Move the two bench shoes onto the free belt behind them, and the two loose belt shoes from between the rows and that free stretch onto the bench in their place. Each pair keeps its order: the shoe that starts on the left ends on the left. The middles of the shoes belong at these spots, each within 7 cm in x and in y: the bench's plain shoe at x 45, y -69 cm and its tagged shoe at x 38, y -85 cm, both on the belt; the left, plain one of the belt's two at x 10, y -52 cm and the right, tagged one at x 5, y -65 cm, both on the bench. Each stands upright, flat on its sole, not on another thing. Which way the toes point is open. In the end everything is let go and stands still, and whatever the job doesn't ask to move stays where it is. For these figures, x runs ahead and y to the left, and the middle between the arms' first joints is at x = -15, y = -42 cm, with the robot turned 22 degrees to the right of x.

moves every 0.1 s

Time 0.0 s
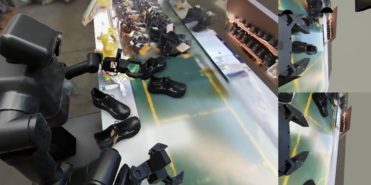C555 R542669281572559538547500412108e423661260 L512671420597525504505497400108e365663404

R497500503500494500500
R495501507500489500500
R493503505498486500500
R491503507498483501500
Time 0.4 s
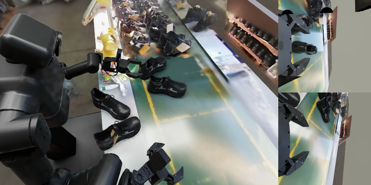C555 R540668286564558550562500422108e422659254 L512671420597525504505497400108e365663404

R490503506498482501500
R490502506499482500500
R490503507499482500500
R490504507498482501500
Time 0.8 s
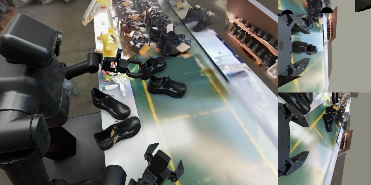C555 R536669290548559565581499441108e423654245 L512671420597525504505497400108e365663404

R490503507498482501500
R489503508499482500500
R489502508499482500500
R489503509499482500500
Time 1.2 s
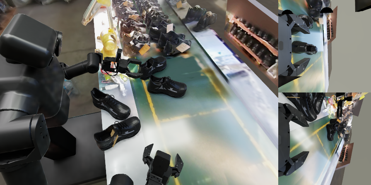C555 R531670293529560575594498465108e427650238 L512671420597525504505497400108e365663404

R490502509499482500500
R489502509499482500500
R488501509499481500500
R488501509499481500500e520483487
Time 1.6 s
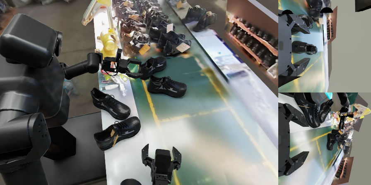C555 R525670298507561579600498492108e434645234 L512671420597525504505497400108e365663404

R489501509499482500500e520482487
R487502508498481500500
R486502509499481500500
R488501509499482500500
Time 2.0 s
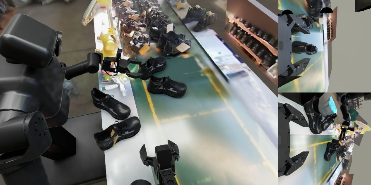C555 R519671301486562577598498520108e442640232 L512671420597525504505497400108e365663404

R488501509499482500500e523481494
R487500509499481499500e524479494
R486503506498481499500
R485502509499481500500
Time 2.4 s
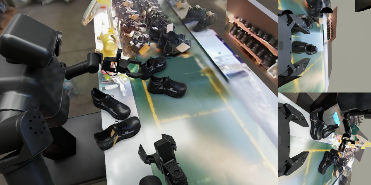C555 R513671304465563570589498546108e451634232 L512671420597525504505497400108e365663404

R486501510499482500500e522492509
R487500510500482499500e524481502
R485501507499481499500
R484502506498481500500
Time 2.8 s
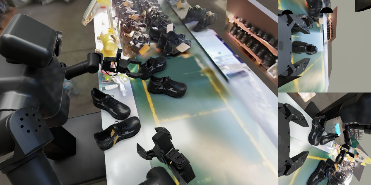C555 R506672309448563558573497568108e460629235 L512671420597525504505497400108e365663404

R484501507498481499500
R485502506498481499500
R484501506498481499500
R484502505498481499500
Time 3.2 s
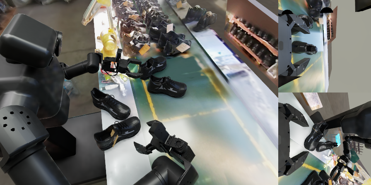C555 R499672312435564542552497585108e470619239 L512671420597525504505497400108e365663404

R484501505498481499500
R483502506498481499500
R483501506498481499500
R483501505498481499500
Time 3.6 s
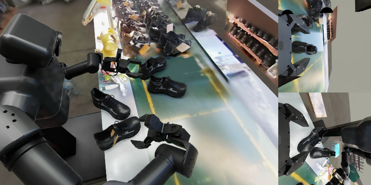C555 R491672315427565522527498596108e479610247 L512671420597525504505497400108e365663404

R483501505499480499500
R482502505499480499500
R481502505498481498500
R481501506498481498500
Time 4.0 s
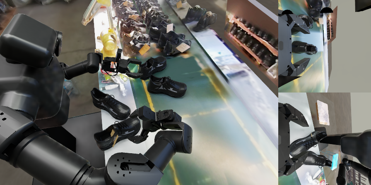C555 R483673317425566501500498600108e486604257 L512671420597525504505497400108e365663404

R480501506499481499500e513485531
R481501506499482500500
R489501502499488499500
R490500503500490499500
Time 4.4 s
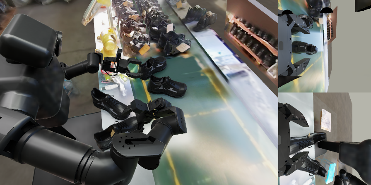C555 R477673320427567485479499598108e489600267 L512671420597525504505497400108e365663404

R490500502500490500500e505489519
R489500503500490500500e505488522
R494501501498493499500
R496500501499495499500
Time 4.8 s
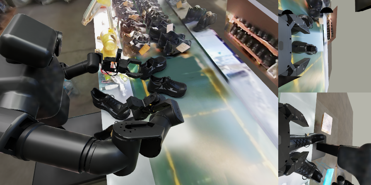C555 R473673321429567476468499595108e491597274 L512671420597525504505497400108e365663404

R495500501500495500500
R494500501500494500500e503489517
R493501502500494500500e503486521
R497501499499494499500
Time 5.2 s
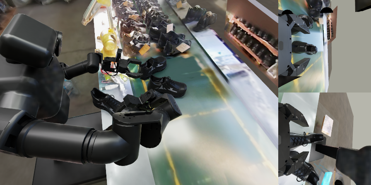C555 R470674322431567471460499592108e491594279 L512671420597525504505497400108e365663404

R499500499499497499500
hold
hold
hold
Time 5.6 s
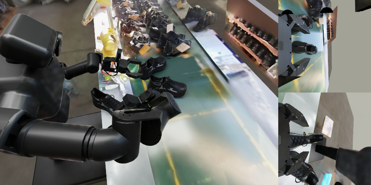C555 R470674322432567470459499591108e492593280 L512671420597525504505497400108e365663404

hold
R506502504502497496500
R513504509504495493500
R520504516506493490500
R524505518507491487500e500489521
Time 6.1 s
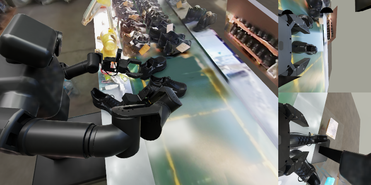C555 R476676325443576469451499587108e491593284 L512671420597525504505497400108e365663404

R522513518508491488500e499494521
R522520514506491488500
R510528507503495494500
R498531504
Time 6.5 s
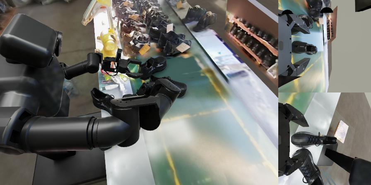C555 R483685330457585469443501582108e491594290 L512671420597525504505497400108e365663404

R495532499
R494529499
R496516500501500500460e498516497
R497505501501500500460e499508495
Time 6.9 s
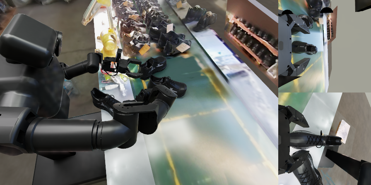C555 R481694329457585469443501582096e490602291 L512671420597525504505497400108e365663404

R499499502501501501460
R499500501500500501460
R500501500500500500460
R500502498500500500460
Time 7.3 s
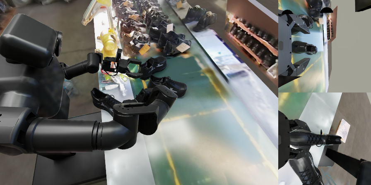C555 R481693330456585470443499582066e490603291 L512671420597525504505497400108e365663404

R500501498500500500460
R500501498500500500460
R500492498
R500482498
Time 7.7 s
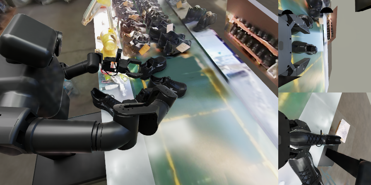C555 R481691329456585470443499582063e490601290 L512671420597525504505497400108e365663404

R501470499
R502464500500500499460
R503477499500500499460
R500500500500500500469
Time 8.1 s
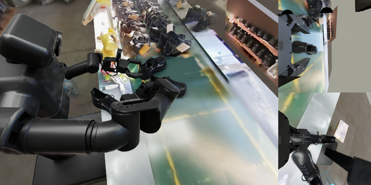C555 R481682330456585470443500582011e491593287 L512671420597525504505497400108e365663404

R500500500500500500482
R499497501500500500495
R501496501
hold
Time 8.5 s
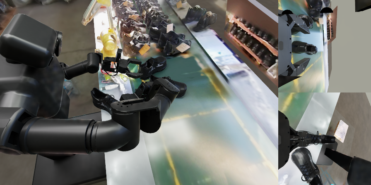C555 R481681330457585470443500582000e491593287 L512671420597525504505497400108e365663404

R501500499
R501500500500500500540
R501500500500500500540
R500499500500500500540
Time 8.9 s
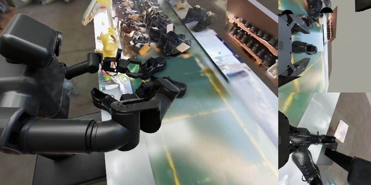C555 R481681330457585470443500582030e491593287 L512671420597525504505497400108e365663404

R499499500500500500540
R500499500500500500540
R500500499500500500540
R501500499500500500540
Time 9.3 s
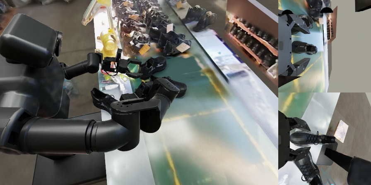C555 R481681330457585470443500582079e491592287 L512671420597525504505497400108e365663404

R501500499500500500534
R500500500501500501522
R500500500501500501510
Re500497503
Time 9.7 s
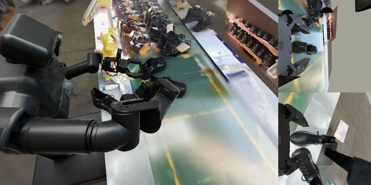C555 R481681330456585471443499582107e491593287 L512671420597525504505497400108e365663404

Re500496503
hold
hold
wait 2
R491508494500501500500
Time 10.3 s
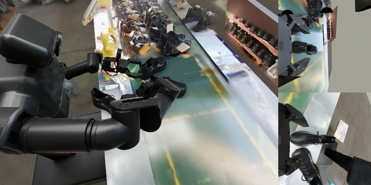C555 R481682329456585471443499582107e491592287 L512671420597525504505497400108e365663404

R482517489
R477521485499502500500
R475522486500503501500
R477520486
